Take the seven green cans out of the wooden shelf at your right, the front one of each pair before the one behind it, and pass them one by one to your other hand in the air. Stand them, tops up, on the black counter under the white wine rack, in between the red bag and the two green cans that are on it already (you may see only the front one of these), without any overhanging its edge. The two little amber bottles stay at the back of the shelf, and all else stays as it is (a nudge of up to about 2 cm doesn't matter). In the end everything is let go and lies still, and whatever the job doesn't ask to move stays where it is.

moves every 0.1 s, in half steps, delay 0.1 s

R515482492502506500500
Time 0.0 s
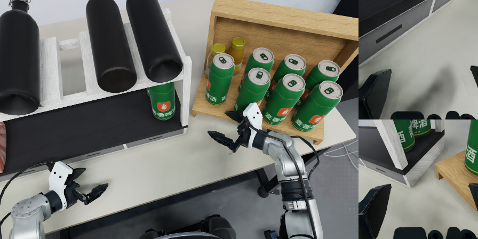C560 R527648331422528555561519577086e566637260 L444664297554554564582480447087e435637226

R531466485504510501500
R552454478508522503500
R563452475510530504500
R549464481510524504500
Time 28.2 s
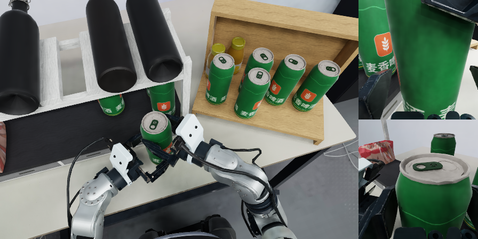C560 R485617310415508552552502585065e549640267 L491634308572505569569495428085e453648235

R493480495505498505490 L513504510499500504467
R493482495505498505490 L507502505500500502467
R493482495505498505490 L506504501500500502480
R493482495505498505490 L508504499500502502487
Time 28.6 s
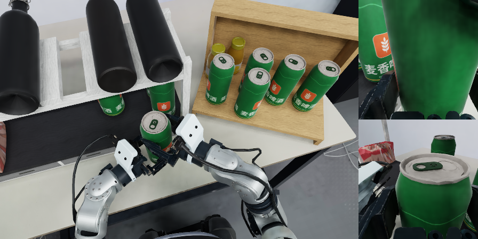C560 R485617310415507552552501585065e549640268 L492634310571506570570495429066e454648237

R493482495505498505490 L508502499500502502487
R493482495505498505490 L508504499500502502487
R495498495500498502521 L510486500506502499490
R497512495496498499521 L514470502512504498490
R518520489495500495515 L499466508514500498490
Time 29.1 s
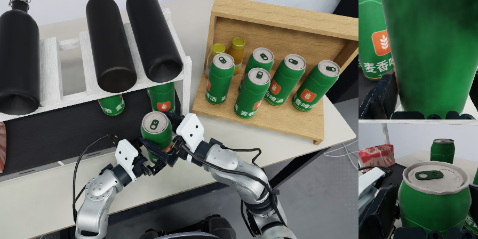C560 R485615310415504552552501585077e550640267 L492636310571507570570494429066e454648237

R541526484493502495500 L483462516516498499490
R564520492495510495500 L462470522512490498490
R572518503494516497500 L449472526511484498490
R567516509496516497500 L452472523512484498490
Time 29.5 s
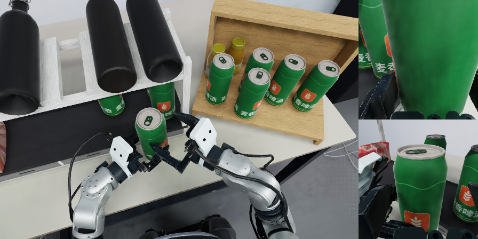C560 R493617309418506557557501582085e554641264 L487634313568506573573496432066e453647238

R566518518496520499500 L447470526512480500490
R568518529496524499500 L441470527512476500490
R568518533496526499500 L439470529512472500490
R573520538496530499500 L433470530512470502490
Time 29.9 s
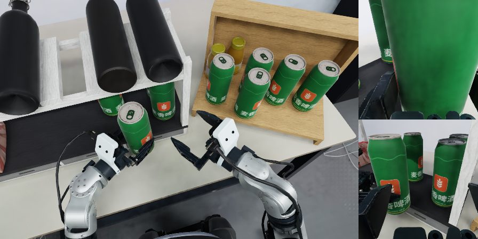C560 R505618313425505566567501575085e560642258 L477634317558506582582496443066e452647238

R577524540496534499500 L426470531512468502490
R565524535496530497500 L437470529512472502490
R566522533496532497500 L435468528512472504490
R570524531494534497500 L433466530512470504490
